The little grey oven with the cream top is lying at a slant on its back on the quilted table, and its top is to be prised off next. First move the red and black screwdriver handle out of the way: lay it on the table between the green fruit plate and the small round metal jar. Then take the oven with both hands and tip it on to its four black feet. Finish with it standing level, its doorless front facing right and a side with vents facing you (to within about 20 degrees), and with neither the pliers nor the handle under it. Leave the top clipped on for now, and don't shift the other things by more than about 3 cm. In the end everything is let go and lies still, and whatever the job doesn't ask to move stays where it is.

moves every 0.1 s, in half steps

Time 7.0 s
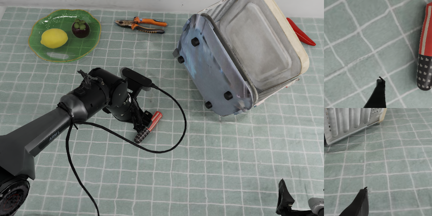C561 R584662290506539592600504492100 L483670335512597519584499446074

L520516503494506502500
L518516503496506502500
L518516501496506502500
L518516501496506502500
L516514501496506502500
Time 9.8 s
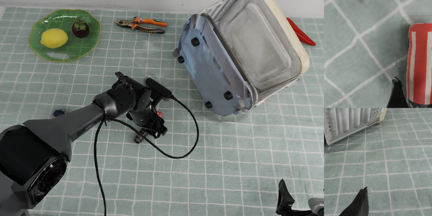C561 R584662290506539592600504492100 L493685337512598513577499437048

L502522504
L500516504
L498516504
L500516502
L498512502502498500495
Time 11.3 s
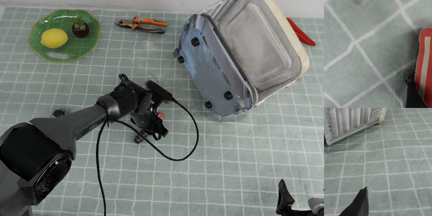C561 R584662290506539592600504492100 L493688338512598514577499436028

L498502500500500500495
L498502500500500500505
hold
hold
hold
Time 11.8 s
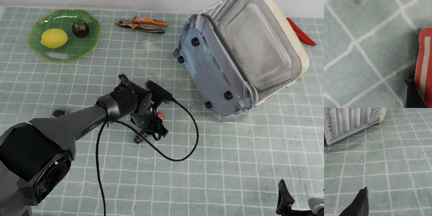C561 R584662290506539592600504492100 L493688338512598514577499436028

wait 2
L500490500
L500482500
R500496500498502504500 L494458500
R500492502499504508500 L488436503
R498484504497508518500 L469422514502506502500
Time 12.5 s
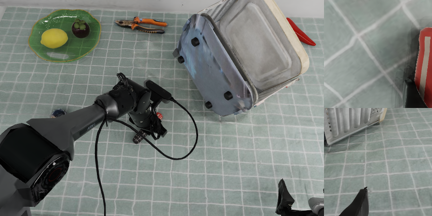C561 R584662290506540591599506491100 L492686337511599512577499436028

R498476504496510526500 L452414529506510500500
R498474504496510526500 L454428531506512500500
R498476506494510526494 L448442535506512500500
R498478506494510524494 L442450536506514500500
R499476508494512526500 L434452540506516498500
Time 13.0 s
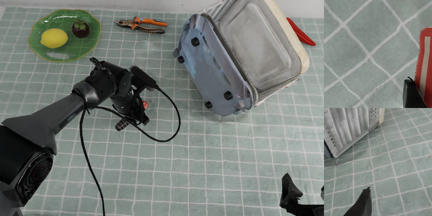C561 R583658291505544590596524484094 L480678343510599513572501431028

R498480506495510520500 L448456533506514498500
R496482506495510522500 L448456533508514497500
R497482508494510524500 L444458536508516497500
R495478508494510526500 L436458540508518499500
R497480508495510522500 L446460536508514499500
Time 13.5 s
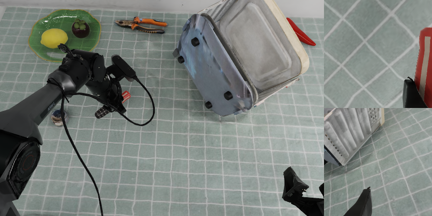C561 R582654293503547588590538477094 L466675351511598514565504424028

R497482508495510522495 L446464536508514499500
R497482510494510524495 L440470536506516500500
R495480512494512526500 L434472540506520500500
R497482510495510522500 L446478534506514500500
R495482510495510522500 L446484532506514500500
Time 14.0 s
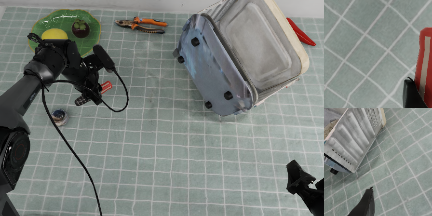C561 R581651294501550587581551470090 L453672358512598517557507418028

R495482510494510524500 L442488536506516500500
R493480512494512528500 L435488542506520500500
R495484512493510522500 L444488534506516500500
R495484512493512522495 L444490532506514502500
R493484514494512524495 L440492536506516502500
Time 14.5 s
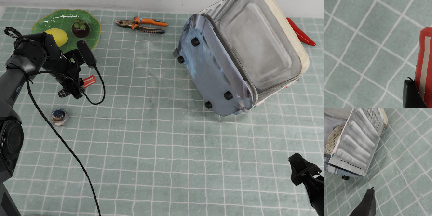C561 R580648296498552585571561464088 L441673364512597519550511414028

R491482515494512526500 L435494542506518502500
R493486512493510520500 L446492534506514502500
R493484514493512520500 L446498532506514502500
R493482516492512525500 L444502534506516500500
R493482518492514525500 L446504536506516500500
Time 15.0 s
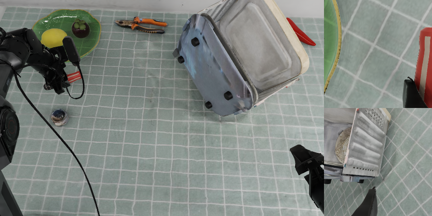C561 R578645299494555583553572456085 L427677372512597521540515410028

R491480521492514529495 L452516529502514498500
R489480523490516531495 L465522522498510498500
R489484519492512527500 L483518515498508498500
R489484519492512529500 L495516508496506496500
R489486519492510527500 L502512506498504496500
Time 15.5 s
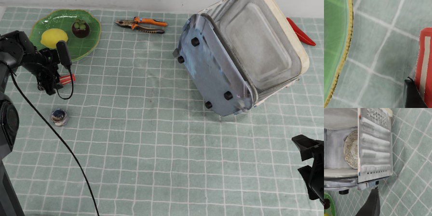C561 R576642302491558581536578449081 L420684375513597519535513407028

R489486519492512527500 L504510506498502494500
R491488515493508518500 L504502506
R493490514493508516500 L504498506
R493490514493506514500 L505494508
R493490514493508518500 L505492508
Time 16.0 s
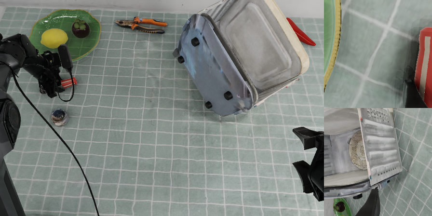C561 R574640305487560579519580443081 L420688374514598516534510407028

R491490515495508518500 L504496506
R491492513495506516495 L504498506
R493492512495506514495 L504500506
R495494510497504510500 L504498506502500498516
R498496506496502506500 L504498506502500498516
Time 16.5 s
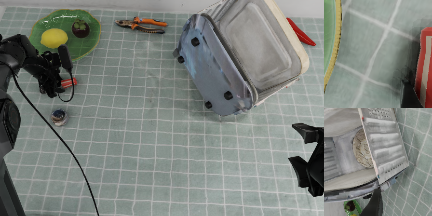C561 R573638307485560578509580441076 L420688375515598517535511407037

R498498504 L504498506502500498510
R500498504 L506496502
R500498504 L506496502
R500498504 L506496502
L504496502
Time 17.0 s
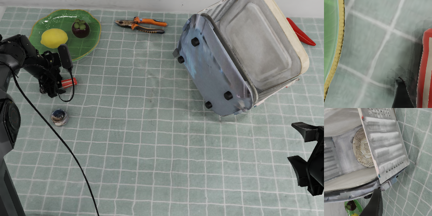C561 R573638307484560578508580440076 L421688375515597517535511407042

L502496502
hold
hold
hold
hold
hold
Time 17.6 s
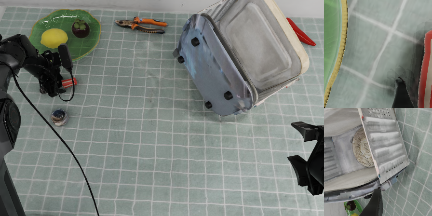C561 R573638307484561578508579440076 L421688375515597518535511407042

hold
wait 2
L500490498
L500480498502500502500
R498498502500502504500 L502454498508500503500
R496496504499504508500 L504430498514502505500
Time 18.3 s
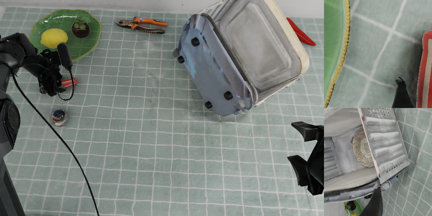C561 R573638308484561578508579440076 L421685375515597519535513407042

R491494511495508518500 L518414501516504503500
R487490515494512526500 L534412502516508503500
R487492513494510526500 L536432502512508501500
R485492515492510527500 L550438501512510499506
R485490515492512529500 L560440502512512495506
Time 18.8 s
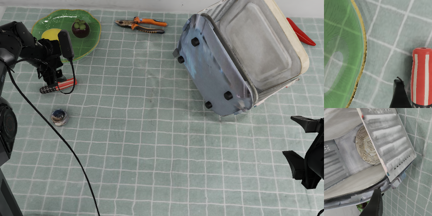C561 R571637310480561577495577437076 L426673376515595527531521407045

R483490517490514531500 L570436503512512495500
R487492511493510522500 L552452503510510495500
R487494511493508522494 L554448500510510495500
R483492513492508525494 L558444500512512493500
R481490517490512531500 L568434500512512493500
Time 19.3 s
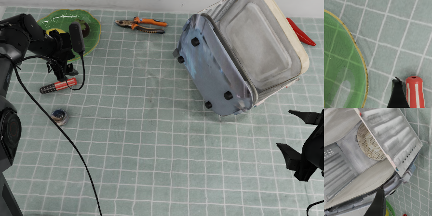C561 R568635313476562575476571433071 L438664377521593531524526406048

R487492513493510522500 L556446500510510495500
R487492511493510522500 L558446496510510495500
R485492513492510525500 L560444492512512493500
R481490517490512531500 L570438491513514491500
R485492513492508525500 L556448492510510493500
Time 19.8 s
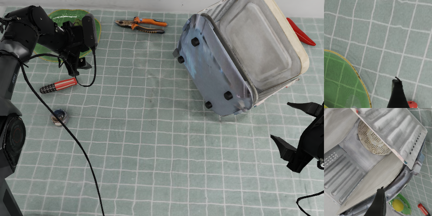C561 R566633317471562573461562432071 L451655376528590533517530406048

R487492513492508525500 L557448490510510493506
R485492515492510527500 L561444486510512493506
R483490517490512529500 L571436483511514491500
R487492513491510523500 L553448487512510493500
R487492513491510523494 L555448482512510493500
